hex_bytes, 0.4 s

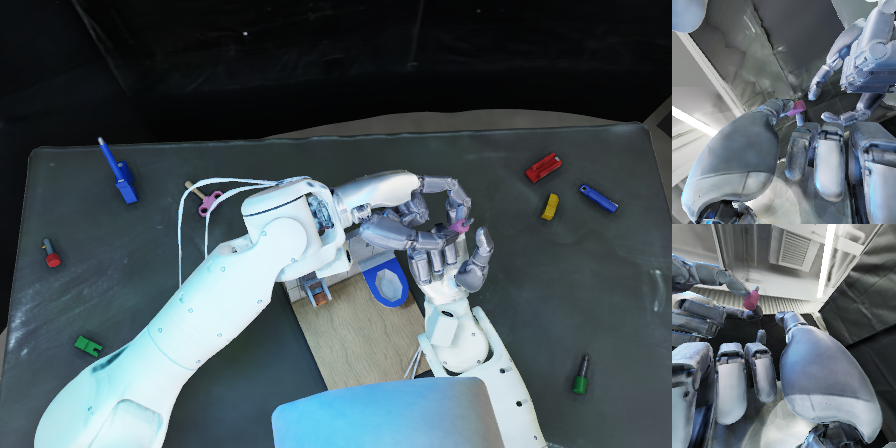R 175 740 265, 9 -99 10, 58 -3 -81, 30, tips -43 -76 199, -39 -112 197, -20 -77 98, -1 -80 91, 17 -86 81. L 153 706 244, 87 26 -42, 39 16 91, 13, tips -41 87 192, -42 109 193, -20 75 101, 1 78 94, 18 84 83. Camera 1037, 0 94 33, 100 0 0

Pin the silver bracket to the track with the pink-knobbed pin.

9A58357C485F70C9A6AAA800800800800800800800800800800800800800800800800800800800800800FFF800800800800800800800800800800800800800800800
